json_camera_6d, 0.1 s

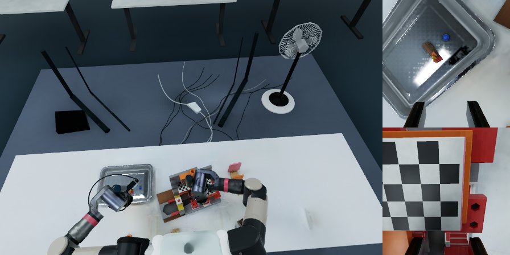R 49 408 1328, 4 57 82, 33 77 -54, 48. L -371 385 1272, -2 25 97, 76 63 -15, 45. Camera 1426, -2 -57 -82
{"right": {"position": [0.049, 0.408, 1.328], "rotation": [0.942, -0.294, 0.161, 0.333, 0.770, -0.544], "gripper": 0.048}, "left": {"position": [-0.371, 0.385, 1.272], "rotation": [0.649, -0.733, 0.202, 0.760, 0.631, -0.154], "gripper": 0.045}}

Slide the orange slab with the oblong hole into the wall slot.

{"right": {"position": [0.047, 0.405, 1.329], "rotation": [0.942, -0.293, 0.164, 0.334, 0.770, -0.543], "gripper": 0.048}, "left": {"position": [-0.371, 0.385, 1.272], "rotation": [0.650, -0.733, 0.202, 0.760, 0.632, -0.154], "gripper": 0.046}}
